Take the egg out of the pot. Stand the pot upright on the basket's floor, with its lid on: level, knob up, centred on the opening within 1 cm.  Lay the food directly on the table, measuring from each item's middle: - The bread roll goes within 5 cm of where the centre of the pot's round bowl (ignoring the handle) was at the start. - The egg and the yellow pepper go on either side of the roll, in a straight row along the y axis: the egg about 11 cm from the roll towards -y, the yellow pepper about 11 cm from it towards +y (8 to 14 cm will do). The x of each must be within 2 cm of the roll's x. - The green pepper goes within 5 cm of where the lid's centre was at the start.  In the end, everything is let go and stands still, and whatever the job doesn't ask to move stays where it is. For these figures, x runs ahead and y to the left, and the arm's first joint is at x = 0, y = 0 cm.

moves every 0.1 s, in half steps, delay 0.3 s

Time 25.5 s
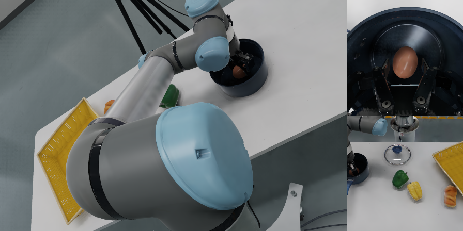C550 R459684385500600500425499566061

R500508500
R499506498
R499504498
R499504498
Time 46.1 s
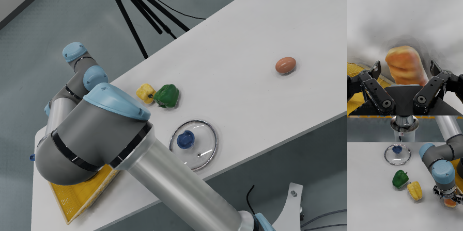C550 R321685390471595485406475525088

R498506499
R498504499
hold
hold
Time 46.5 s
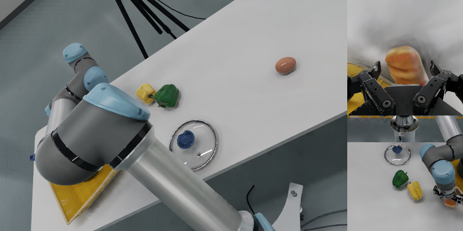C550 R320686390471595485406475525088

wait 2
R500500500500500500460
R500500500500500500460
R500500500500500500460
R500498500500500500460
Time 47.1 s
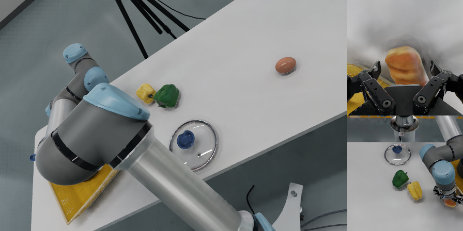C550 R320686390471595485406475525088

R501498498500500500460
R501498498500500500460
R508498509500500500460
R515494519
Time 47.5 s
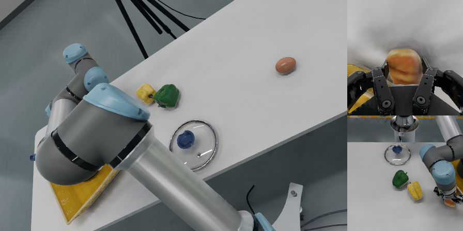C550 R320686390471595485406475525060

R521494527
R522496525500500500460
R518496522500500500460
R518476522500500500460
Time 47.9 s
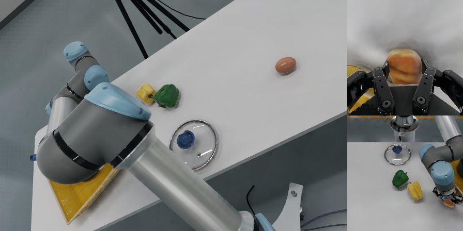C550 R322685393471595485406475525058

R518458522
R534422527500506500490
R546398529500510500490
R564384524500514500490
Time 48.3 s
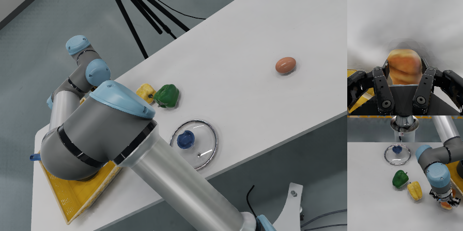C550 R326681397471595485406476525058

R570390517500514500490
R581394508500514500490
R582394506502514501490
R556432502502508501490
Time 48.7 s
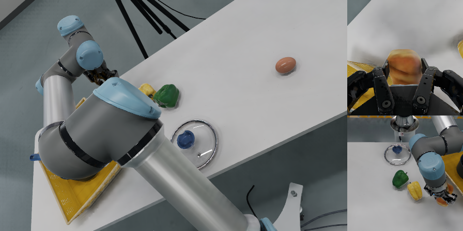C550 R337662401471595487409476532058

R523468501
hold
hold
hold
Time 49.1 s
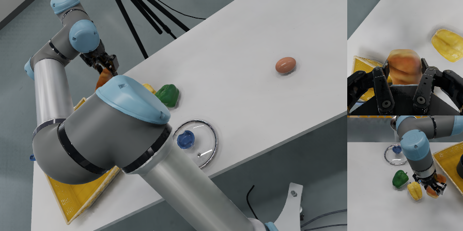C550 R345651402470595489410475537058

R529506509
R604528528
R711556548501504498490
R807580548501506498490
R722554528
R747562506500504500490
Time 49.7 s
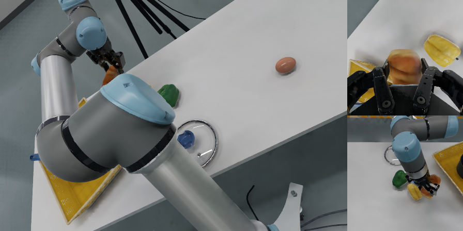C550 R362656406470595489410476537058

R789572479500506500490
R758564478
R734558452500504500490
R725558433499504502490
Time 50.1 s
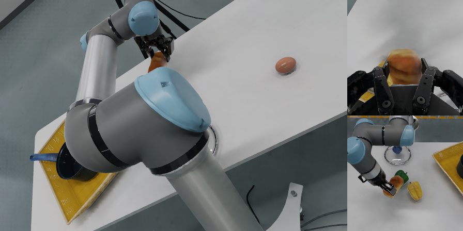C550 R413670409470595490411476540058

R698550439
R638534444
R588522460502502501490
R575518466
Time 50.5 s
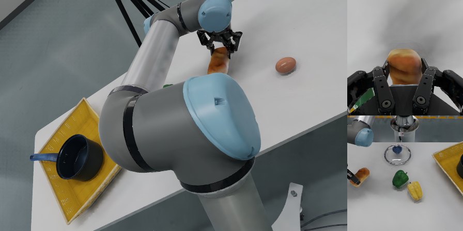C550 R455681398469595491413476543058

R517502493
hold
hold
hold
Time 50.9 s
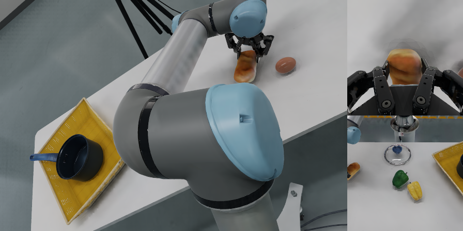C550 R466683393469595492413476544058

R500502500
hold
R500506500
R500506500
R500508500
R500508500
R500510500
